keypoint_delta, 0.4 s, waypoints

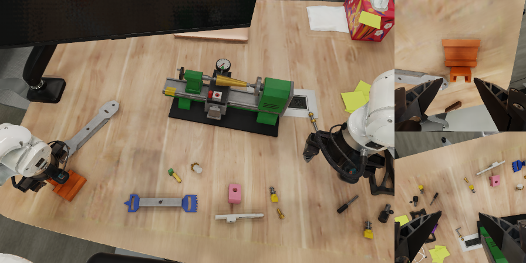R 303 595 232, 0 100 0, -92 0 38, 80. L -420 746 267, -22 97 13, -48 1 -88, 67. Camera 802, 0 88 47, 100 0 0

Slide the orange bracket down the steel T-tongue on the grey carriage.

R500500500500500500500500500 L496524500499498502495501494
